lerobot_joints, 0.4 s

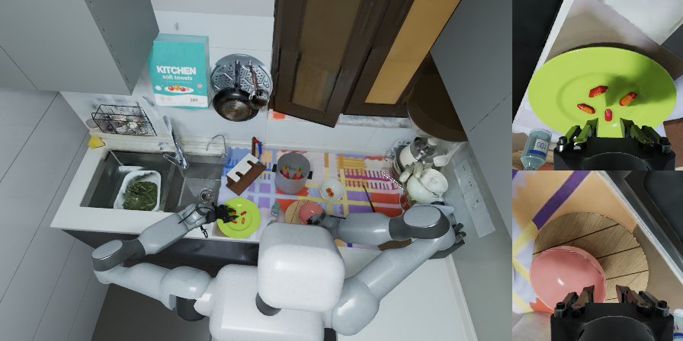R joints 58 44 -126 124 -80 23 -28, 412 -183 69, 39 12 -91, -75 62 -24, 34. L joints 21 -20 41 -108 131 -25 -17, 441 166 46, 36 -53 -76, 83 56 0, 34. Camera -89 42 1349, 52 3 -85, 9 -100 2
{"right_j1.pos": 58.0, "right_j2.pos": 43.8, "right_j3.pos": -126.2, "right_j4.pos": 124.5, "right_j5.pos": -80.0, "right_j6.pos": 23.0, "right_j7.pos": -28.0, "right_grip.pos": 38, "left_j1.pos": 20.8, "left_j2.pos": -20.3, "left_j3.pos": 41.2, "left_j4.pos": -107.5, "left_j5.pos": 131.2, "left_j6.pos": -25.2, "left_j7.pos": -16.8, "left_grip.pos": 38}

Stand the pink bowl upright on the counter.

{"right_j1.pos": 55.7, "right_j2.pos": 44.9, "right_j3.pos": -125.6, "right_j4.pos": 122.9, "right_j5.pos": -80.4, "right_j6.pos": 21.9, "right_j7.pos": -28.3, "right_grip.pos": 38, "left_j1.pos": 20.8, "left_j2.pos": -20.3, "left_j3.pos": 41.2, "left_j4.pos": -107.5, "left_j5.pos": 131.2, "left_j6.pos": -25.2, "left_j7.pos": -16.8, "left_grip.pos": 38}
